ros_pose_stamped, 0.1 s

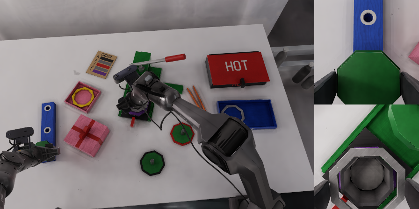R 383 45 78, 27 17 -95, 48 -88 -2, 81. L 228 365 64, 42 4 -91, 10 -99 1, 69. Camera -3 0 860, 42 -3 -91, -7 -100 0
right_pose: {position: {x: 0.3834, y: 0.0453, z: 0.0776}, orientation: {x: -0.957, y: -0.242, z: -0.154, w: 0.051}}
right_gripper: {position: 0.0813}
left_pose: {position: {x: 0.2279, y: 0.3648, z: 0.0641}, orientation: {x: -0.975, y: -0.051, z: -0.214, w: 0.008}}
left_gripper: {position: 0.0685}

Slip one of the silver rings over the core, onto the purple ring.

right_pose: {position: {x: 0.3816, y: 0.0445, z: 0.0636}, orientation: {x: -0.958, y: -0.243, z: -0.146, w: 0.046}}
right_gripper: {position: 0.0698}
left_pose: {position: {x: 0.2278, y: 0.3649, z: 0.0642}, orientation: {x: -0.975, y: -0.052, z: -0.214, w: 0.008}}
left_gripper: {position: 0.0560}
